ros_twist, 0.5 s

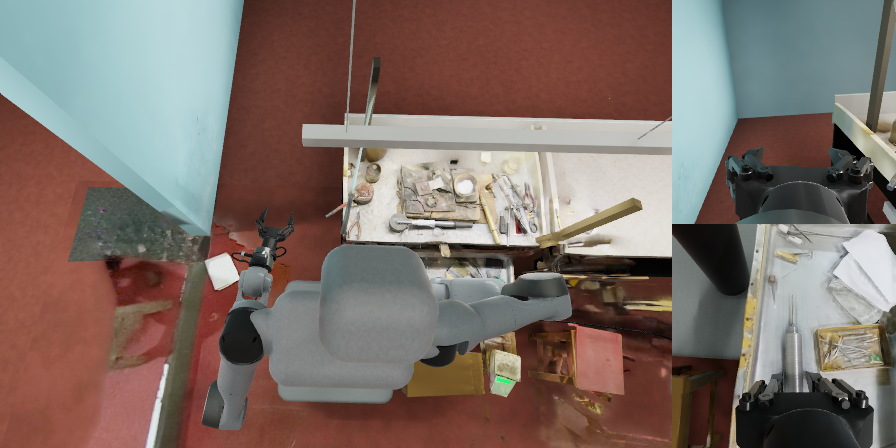R 178 -284 -196, 7 19 -98, 99 8 9, 32. L 417 221 147, 95 -13 -27, -14 -99 -2, 89. Camera -19 17 1312, 32 0 -95, 2 -100 1

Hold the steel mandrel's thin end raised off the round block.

right_twist: {linear: {x: 0.004, y: -0.001, z: 0.067}, angular: {x: 0.00, y: 0.00, z: 0.00}}
right_gripper: {position: 0.032}
left_twist: {linear: {x: -0.007, y: -0.043, z: 0.005}, angular: {x: -0.30, y: 0.15, z: -0.11}}
left_gripper: {position: 0.082}
